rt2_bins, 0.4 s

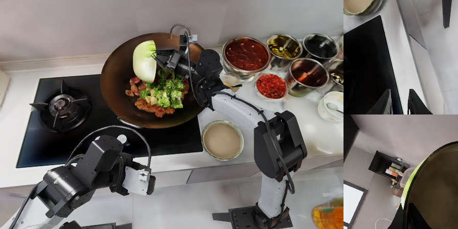R 511 10 308, 50 85 14, 38 -7 -92, 4. L 172 79 182, 19 -58 -79, -89 24 -39, 18. Camera 45 3 783, 45 -5 -89, -11 -99 0

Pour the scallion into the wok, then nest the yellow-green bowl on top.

0 95 108 131 78 104 136 255 128 128 128 128 128 128 207
